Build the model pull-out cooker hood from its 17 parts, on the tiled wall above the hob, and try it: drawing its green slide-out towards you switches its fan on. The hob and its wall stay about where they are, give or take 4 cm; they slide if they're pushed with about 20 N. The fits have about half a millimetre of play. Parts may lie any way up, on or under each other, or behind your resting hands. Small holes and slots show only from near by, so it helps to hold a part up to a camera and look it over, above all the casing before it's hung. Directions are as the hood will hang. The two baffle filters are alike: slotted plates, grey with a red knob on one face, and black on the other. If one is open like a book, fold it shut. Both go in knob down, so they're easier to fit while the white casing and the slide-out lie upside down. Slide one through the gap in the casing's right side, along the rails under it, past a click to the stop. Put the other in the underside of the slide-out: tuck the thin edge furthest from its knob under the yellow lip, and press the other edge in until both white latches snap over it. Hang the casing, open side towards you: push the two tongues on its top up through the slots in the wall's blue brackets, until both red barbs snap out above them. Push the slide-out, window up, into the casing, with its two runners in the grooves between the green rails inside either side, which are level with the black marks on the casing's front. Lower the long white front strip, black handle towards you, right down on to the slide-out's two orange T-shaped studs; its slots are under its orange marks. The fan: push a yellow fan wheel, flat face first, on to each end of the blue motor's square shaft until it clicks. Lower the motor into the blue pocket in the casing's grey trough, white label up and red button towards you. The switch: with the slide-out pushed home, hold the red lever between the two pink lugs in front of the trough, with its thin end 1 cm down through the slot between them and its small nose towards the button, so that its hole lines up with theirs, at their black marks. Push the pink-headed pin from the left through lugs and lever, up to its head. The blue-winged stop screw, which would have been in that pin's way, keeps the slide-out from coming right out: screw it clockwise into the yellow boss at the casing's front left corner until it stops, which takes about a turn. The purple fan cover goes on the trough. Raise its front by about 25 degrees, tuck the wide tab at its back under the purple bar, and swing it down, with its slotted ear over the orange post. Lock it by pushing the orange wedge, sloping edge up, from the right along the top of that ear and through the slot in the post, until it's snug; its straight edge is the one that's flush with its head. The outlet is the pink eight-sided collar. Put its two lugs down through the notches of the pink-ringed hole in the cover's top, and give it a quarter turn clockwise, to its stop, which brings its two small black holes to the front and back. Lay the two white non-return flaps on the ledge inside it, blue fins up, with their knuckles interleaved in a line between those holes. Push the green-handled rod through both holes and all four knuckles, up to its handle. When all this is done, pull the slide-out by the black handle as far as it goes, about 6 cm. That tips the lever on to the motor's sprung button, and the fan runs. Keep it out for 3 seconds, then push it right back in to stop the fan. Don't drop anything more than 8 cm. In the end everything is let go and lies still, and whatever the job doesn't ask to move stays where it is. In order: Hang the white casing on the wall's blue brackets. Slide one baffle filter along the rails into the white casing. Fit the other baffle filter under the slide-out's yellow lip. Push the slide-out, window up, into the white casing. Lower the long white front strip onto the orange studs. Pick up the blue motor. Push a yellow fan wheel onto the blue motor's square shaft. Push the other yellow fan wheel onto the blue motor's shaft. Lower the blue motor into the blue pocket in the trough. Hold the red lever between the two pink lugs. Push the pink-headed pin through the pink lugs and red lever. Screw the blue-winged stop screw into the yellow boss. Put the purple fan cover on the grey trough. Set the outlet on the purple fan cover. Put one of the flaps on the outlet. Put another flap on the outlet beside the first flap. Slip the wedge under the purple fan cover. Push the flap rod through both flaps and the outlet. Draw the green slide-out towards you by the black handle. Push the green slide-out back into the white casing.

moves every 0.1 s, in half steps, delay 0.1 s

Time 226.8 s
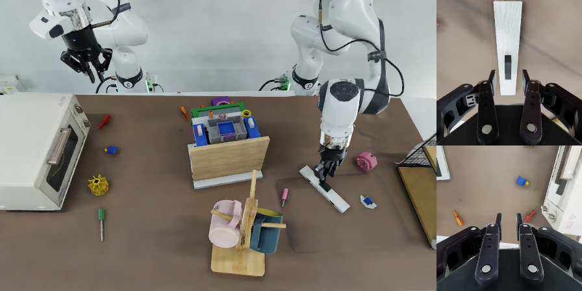C554 R413639408500600500401500486022e400583526 L598706366516597480580499560041e599588483

L508548486
L508550484
L506548482
L506544482
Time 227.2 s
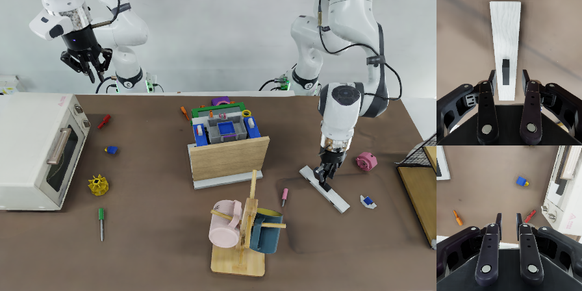C554 R413639408500600500401500486022e400583526 L599711366515597481580500560041e598589481

L504534484
L504524486
L502518486
L502514486
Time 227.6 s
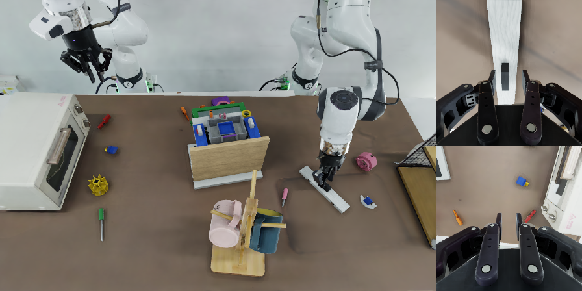C554 R413639408500600500401500486022e400583526 L599713366515597481580500560041e597590479

L502514486
L502514486
L502514490
L502512492
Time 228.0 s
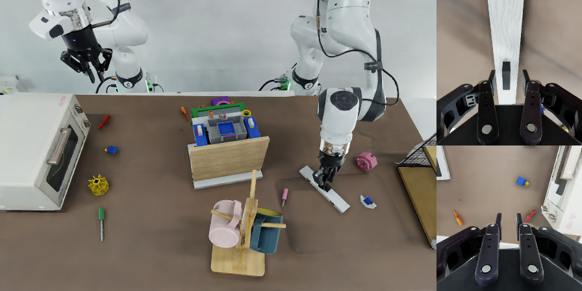C554 R413639408500600500401500486022e400583526 L599714365515597479580500560041e597590478

L500508496
hold
L500496498
L500494498
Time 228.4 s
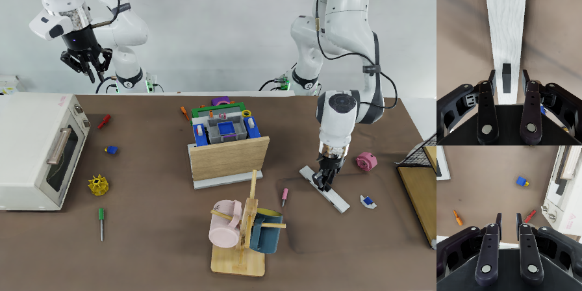C554 R413639408500600500401500486022e400583526 L599716364515597479580500560041e596591477

L500494500
L500494500
L500496502
L500496502
L500498504
L500498504
L500498504
L500498504502500498460
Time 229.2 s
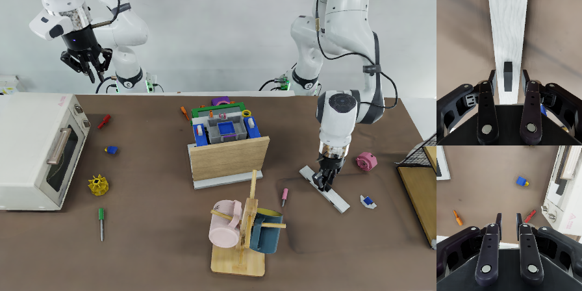C554 R413639408500600500401500486022e400583526 L599715364515596478580501560041e596591477

L500498504502500498460
L500498504502500498462
L500498504502500498479
L500498502502500500488
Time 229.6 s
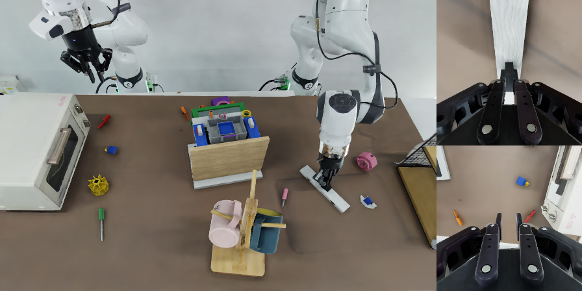C554 R413639408500600500401500486022e400583526 L599715364516597479580500560013e596591477

L500498502500500500488
L500498500500500500488
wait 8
L500488502
L500478502
L500462502
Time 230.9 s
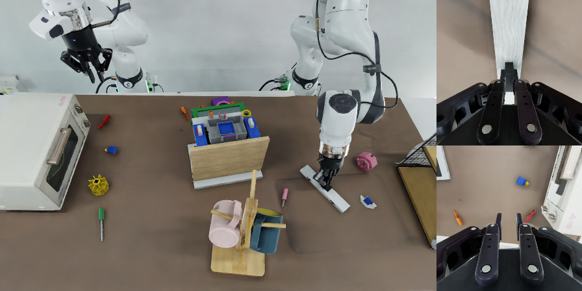C554 R413639408500600500401500486022e400583526 L599715364516597479580500560012e596591477

L502448504
L502422506
L502400510498502496490
L487382522494510488490
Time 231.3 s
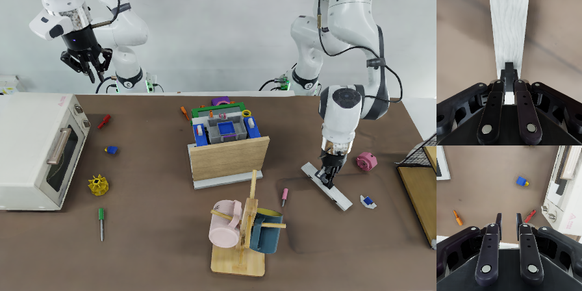C554 R413639408500600500401500486022e400583526 L599708363515597480580500560012e598589481

L473374535490516480490
L445378557487524472490
L424386572485530466490
L406402590483536460490
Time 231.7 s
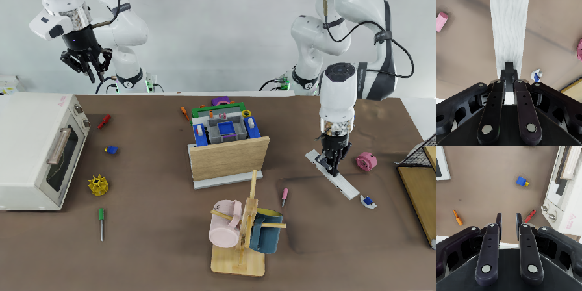C554 R413639408500600500401500486022e400583526 L595689366525593474585491551012e604585491

L398412598481540458490
L396424602479544456490
L396432600479546454490
L398440600479546454490
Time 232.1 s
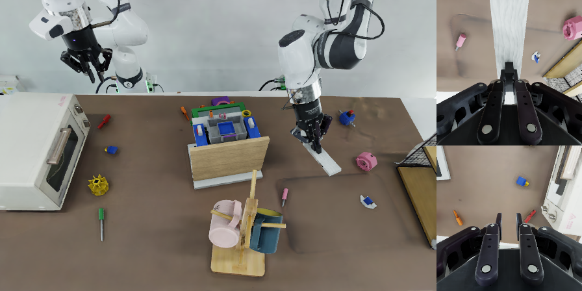C554 R413639408500600500401500486022e400583526 L577673380540581457591471531012e610582505

L396444600477546451490
L394448598477548449490
L392452598477550449490
L390458595477550447490
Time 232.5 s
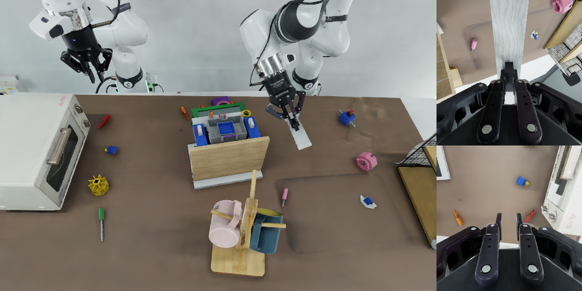C554 R413639408500600500401500486022e400583526 L562664393547566441587452515012e612581512

L388460593475552447490
L386464593477554445490
L384468593477554443490
L382474591477556439490
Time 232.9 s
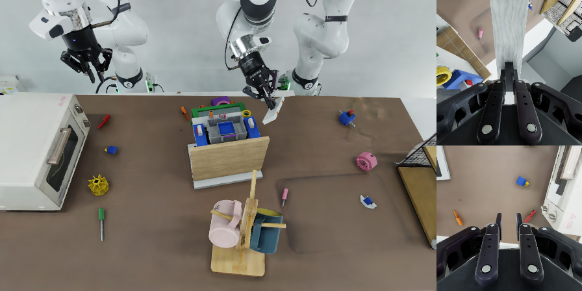C554 R413639408500600500401500486022e400583526 L544657407545545423573431502012e611581516

L378480589477556437490
L372492587479558436490
L366504585480558434490
L366518577480556434490
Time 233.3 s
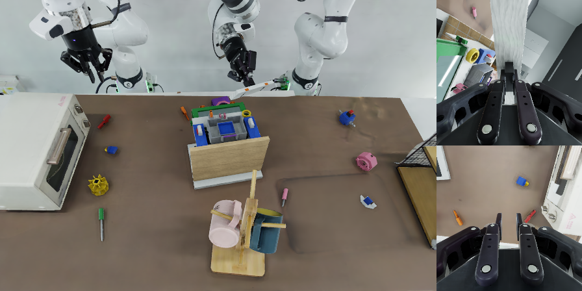C554 R413639408500600500401500486022e400583526 L525650423528521406545411494012e607581518

L368530571478556433490
L381552555479552440490
L393568544481548442490
L426586516487536454490
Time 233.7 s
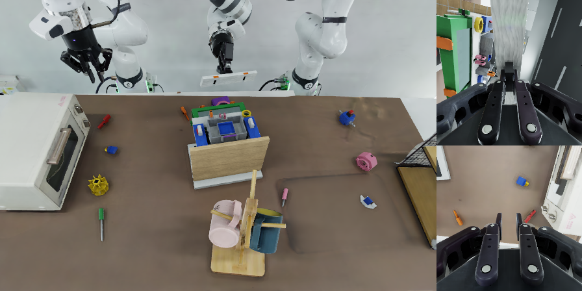C554 R413639408500600500401500486022e400583526 L509651432509505401519402496012e602582517

L450598495491526464490
L473592473495516476490
L487582458498510484490
L493562464500506492490
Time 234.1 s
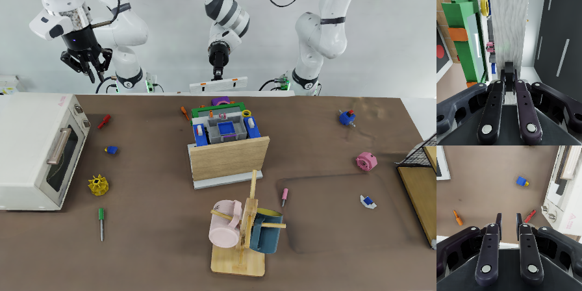C554 R413639408500600500401500486022e400583526 L502662432496499400501400501012e594583513

L495546476502504496490
L490534490502506498490
L488526498502506500490
L488526498502506500490
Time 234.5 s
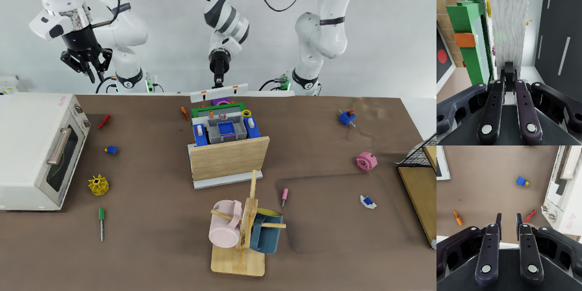C554 R413639408500600500401500486022e400583526 L503664429497499400500400501012e592583511

L488526498502506500490
L490526498504504500490
L494524498
L496518498
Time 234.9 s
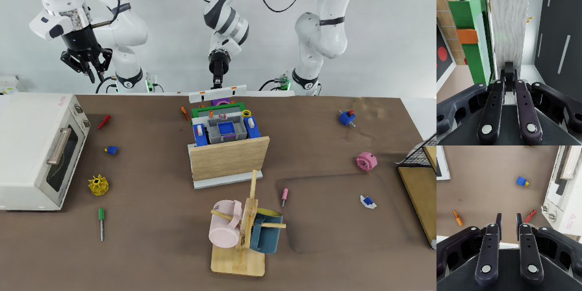C554 R413639408500600500401500486022e400583526 L502666429495499400500400501012e591583511

L498508498
hold
L500496498
L500494498
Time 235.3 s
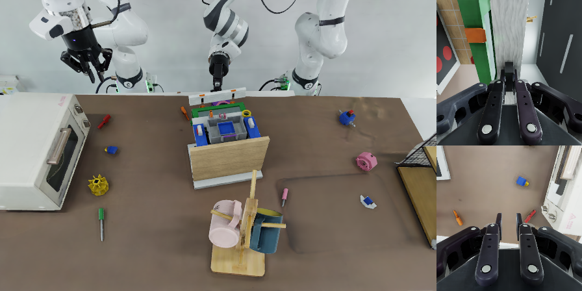C554 R413639408500600500401500486022e400583526 L502668428495500400500400500012e590584510

L500494500
L500494500
L500494500
L500496500
L500496500
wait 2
L504504500498502498490
L504508498498504498490
L504512498496506498490
L506514498
L506512500
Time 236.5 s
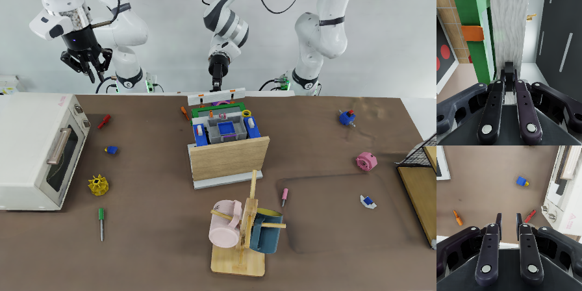C554 R413639408500600500401500486022e400583526 L501668428493499400500400501012e590584510

L506510502
L504508502
L504508502
L504508502
L504508502
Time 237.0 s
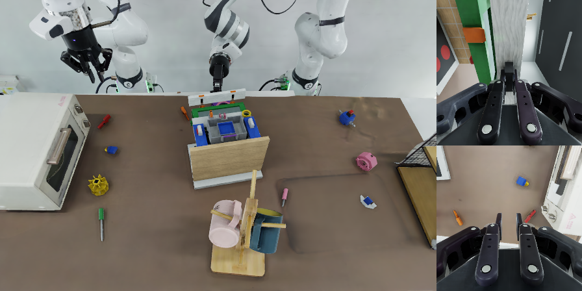C554 R413639408500600500401500486022e400583526 L502669428492499400499400501012e590584510

L502506502
hold
hold
hold
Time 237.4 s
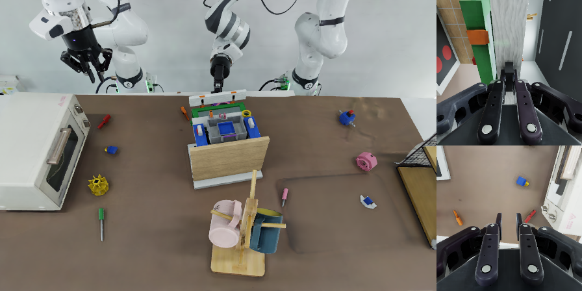C554 R413639408500600500401500486022e400583526 L502670428492499400500400501012e590584510

hold
L498502500
L498506500
L498510500
L498512500
L498512500
L500510498
L500508498
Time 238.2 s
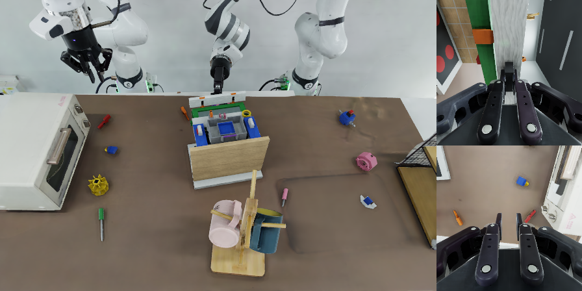C554 R413639408500600500401500486022e400583526 L502671428492499400500400501012e589584509

L498510500
L498512500
L498514500
L498512500
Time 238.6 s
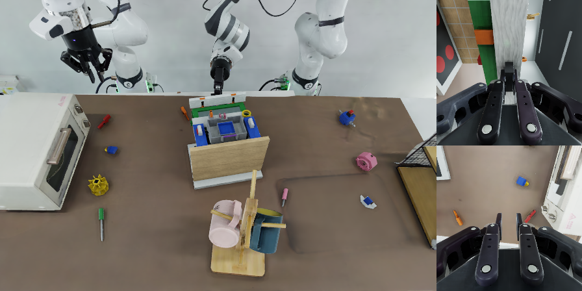C554 R413639408500600500401500486022e400583526 L502672428492498400500400502012e588584509

L498512500
L498510500
L498510500
L498510500
L498510500
L498510500
L498510500
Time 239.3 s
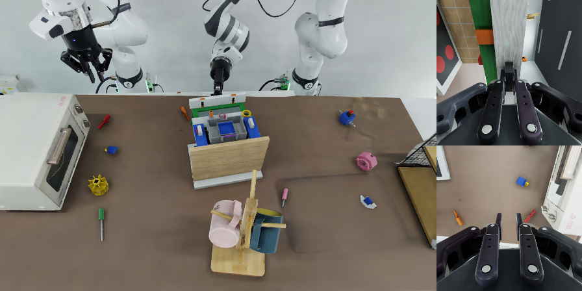C554 R413639408500600500401500486022e400583526 L502672428491498400500400502012e587584508

L498510500
L500508502
hold
L500494502
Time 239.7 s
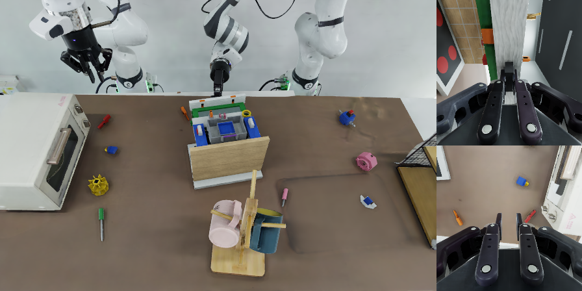C554 R413639408500600500401500486022e400583526 L502675428492498400499400502012e586585507

L500488502
L500486502
L502488502
L502488502
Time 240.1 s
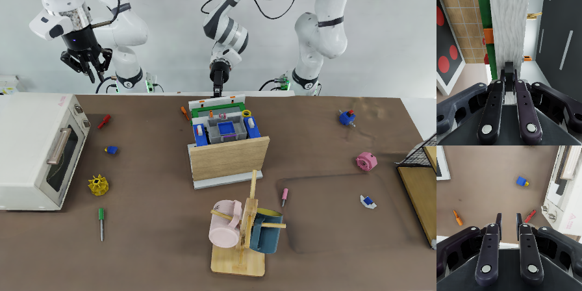C554 R413639408500600500401500486022e400583526 L502675427492498400499400502012e585585507

L502488502
L502496502
L502504502
L502510502
L502518502
L502522502
L502524502
L502526502
L502530502
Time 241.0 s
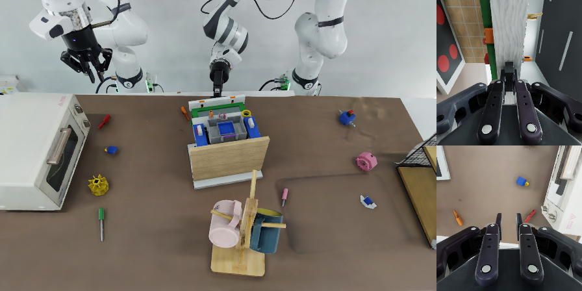C554 R413639408500600500401500486022e400583526 L502675427492499400500400501012e585585507

L502532502
L502532502
L500528502
L500528502
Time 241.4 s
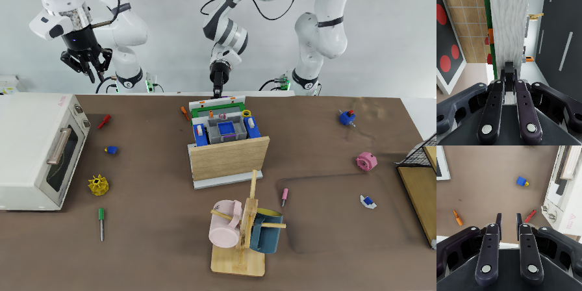C554 R413639408500600500401500486022e400583526 L502676428492498400501400502012e584585507

L500526500
L500526500
L500526500
L500524500
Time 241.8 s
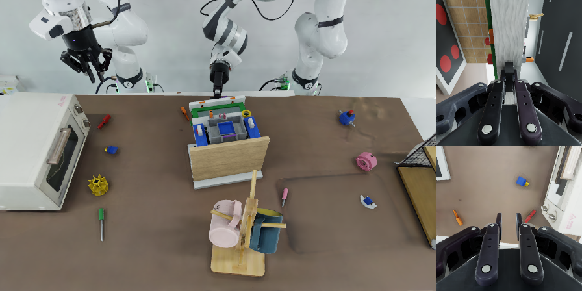C554 R413639408500600500401500486022e400583526 L502677428492498400500400502012e583586506

L500520500
L500516500
L500510500
L500510500
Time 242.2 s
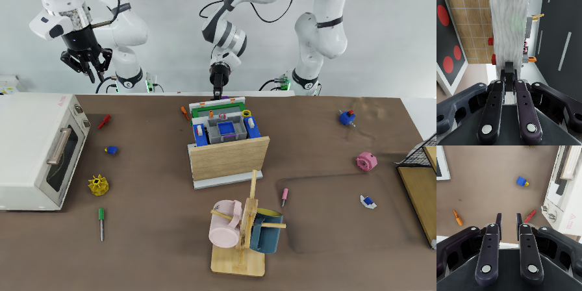C554 R413639408500600500401500486022e400583526 L502678428493497400500400503012e582586505

L500510500
L500510500
L500510500
L500510500
L500510500
L500508500
L500508500
L500508500
L500506498502500498514
L500504496500500498508
L502502494500500500508
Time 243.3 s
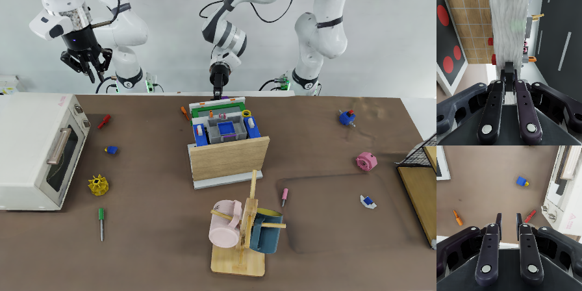C554 R413639408500600500401500486022e400583526 L502679428493498400500400502017e581586505

L502490492
L504490482
L507490474
L509490466
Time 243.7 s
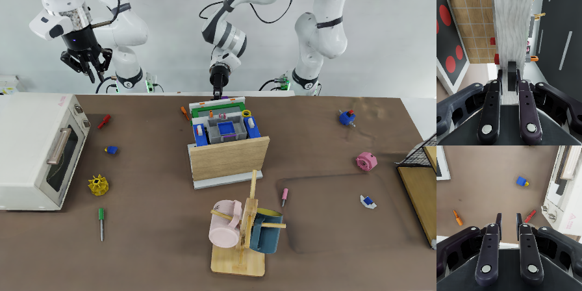C554 R413639408500600500401500486022e400583526 L502680428492498400499400503020e581587505

L511490460
L511490456
L513490448
L515490442
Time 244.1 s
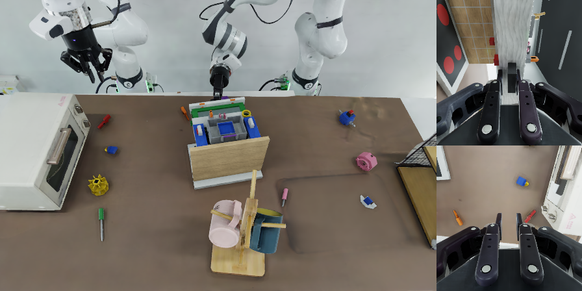C554 R413639408500600500401500486022e400583526 L502679426491497400499400503020e581587505

L518490434
L520490430
L522490430
L522490434
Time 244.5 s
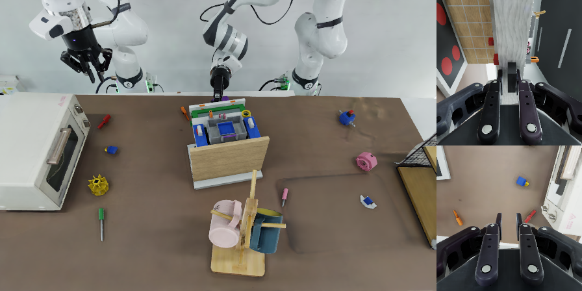C554 R413639408500600500401500486022e400583526 L502679424490496401499400504020e581587504

L521490438502494502500
L517492444502494502500
L515492448502494502500
L513492454502494500500
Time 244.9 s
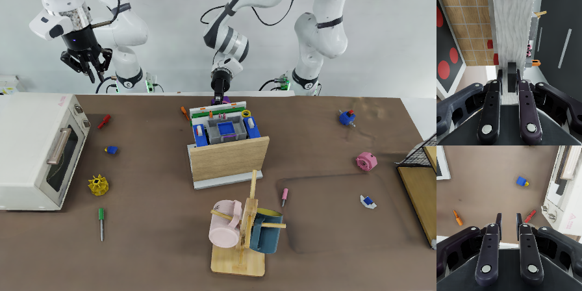C554 R413639408500600500401500486022e400583526 L502679420490496401499400504020e581587503

L513492458502494500500
L517492464
L521492468
L519492470
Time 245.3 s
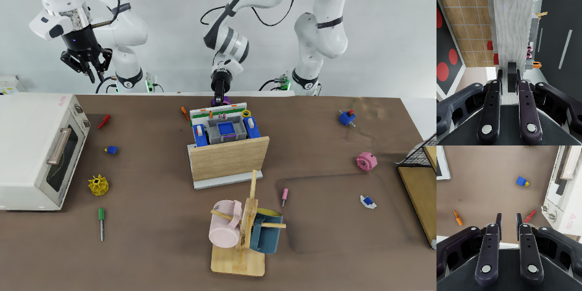C554 R413639408500600500401500486022e400583526 L503679419491497400500400503020e581587503

L519492470
L517492470
L515492470
L515492470
L515492470
L515492470
L515492470
L515492470
L515492470
L515492470
L515492470
L515492470
L515492470
L515492470
L515492470
L515492470
L513492474
L511494476
L509494478500496500500
L506496482
L504496484500498500500
L502496486
L500498490
L498498492
L500498488
L504498484
L509498478
L511498474
L511498472
L511498468
L509498466
L509498464
L507498462
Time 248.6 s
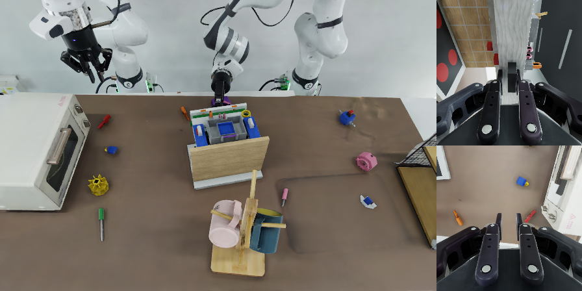C554 R413639408500600500401500486022e400583526 L503679418490497401499400504020e581587502

L505498460
L505498460
L505498462
L509498464
L513498466
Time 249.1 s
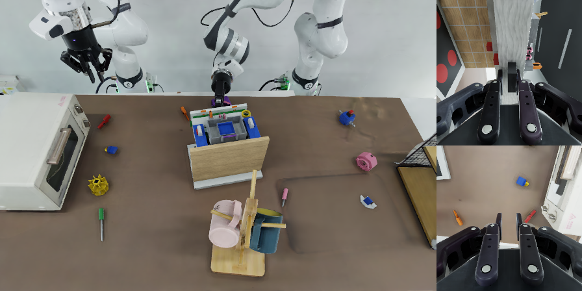C554 R413639408500600500401500486022e400583526 L503679418490496401499400504020e581587502

L513498466
L513498468
L511498468
L509498466
L509498468
L509498468
L509498468
L509498468
L509498468
L509498468
L509498468
L509498468
L509498468
L509498468
L509498468
L509498468
L509498468
L507498470502498500500
L505498474
L505498476
L502498480500500500500
L500500482
L500500486
L498500490
L496500492
L500500490
L502500488
L506500486
L508500484
L509500478
L509500474
L509500470
L509500466
L507500462
L505500460
L505500460
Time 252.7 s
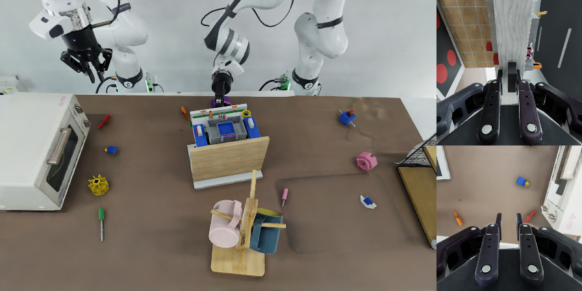C554 R413639408500600500401500486022e400583526 L503679418489496401499400504020e581587502

L505500460
L509500462
L513500462
L513500462
L513500462
L511500462
L509500462
L509500462
L509500462
L509500462
L509500462
L509500462
L509500462
L509500462
L509500462
L509500462
L509500462
L509500462
L509500462
L509500462
L507500476
L502500490
L502500496500500500500
L500500500
L500498504
L500498506
L504496508500490500500
L508496510502482500500
L512494510504472500500
L514494510504466500500
L516492510504464498500
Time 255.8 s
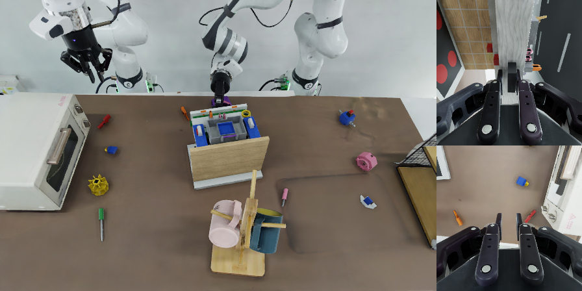C554 R413639408500600500401500486022e400583526 L503679418495497400501400503020e580587502

L518492510504462496500
L520490510504462496500
L522490513504460496500
L522488509504470496500
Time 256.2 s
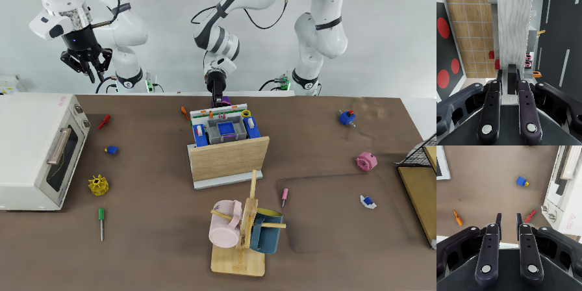C554 R413639408500600500401500486022e400583526 L504679419510498401501400502020e576589500

L520488504504478496500
L518488502504486494500
L518488504504488496500
L518488504502490496500
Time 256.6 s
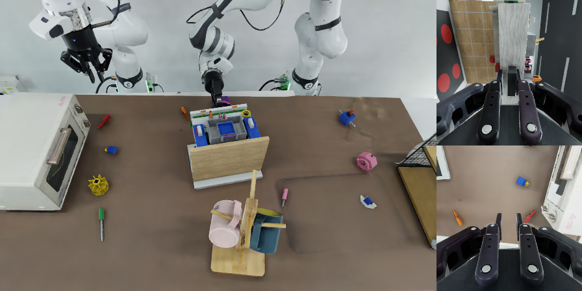C554 R413639408500600500401500486022e400583526 L505679419516499401501400502020e573591499

L518488504502490496500
L518488504502490496500
L516488504502490496500
L510488502502494498500
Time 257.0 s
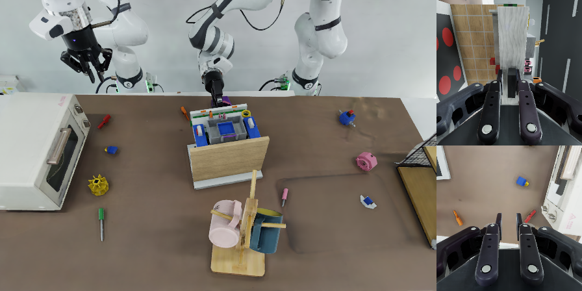C554 R413639408500600500401500486022e400583526 L506679419519499402500400501020e573591499

L506488502
L502488500
L500488500
L500488500
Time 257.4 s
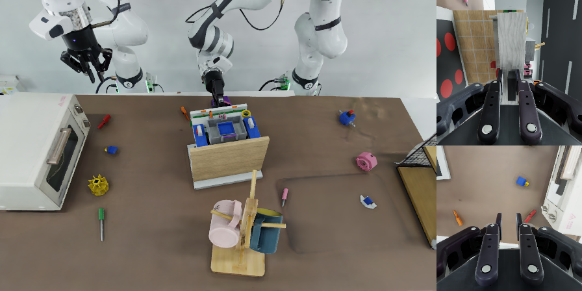C554 R413639408500600500401500486022e400583526 L507679419521500402499400500020e573591500

L500488500
L500488500
L500488500
L500488500
L500490500
L500492498
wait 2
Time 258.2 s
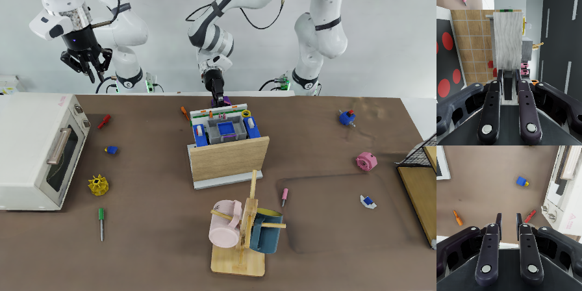C554 R413639408500600500401500486022e400583526 L507678419521500402499400500020e574590500

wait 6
L498502498
L498502494
L500502492
L500502488
L500502486
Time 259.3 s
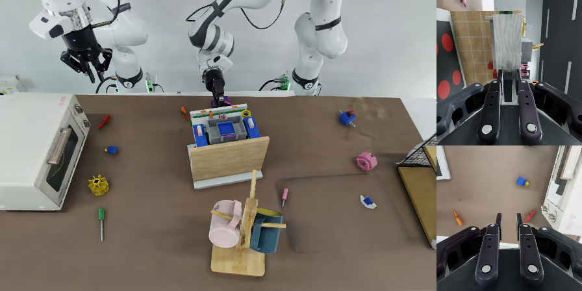C554 R413639408500600500401500486022e400583526 L508678419522500402499400500020e574590500

L498500484
L496500482
L496500480
L497500478
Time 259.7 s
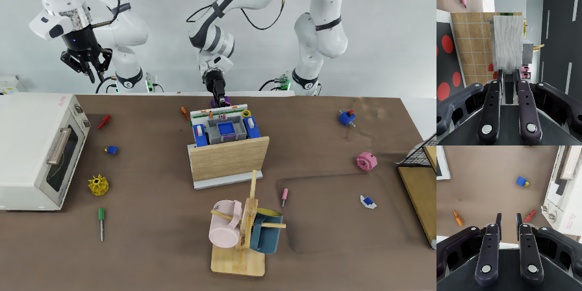C554 R413639408500600500401500486022e400583526 L509678418522500402499400499020e574590499

L497500474
L497500478
L494498482
L494498486
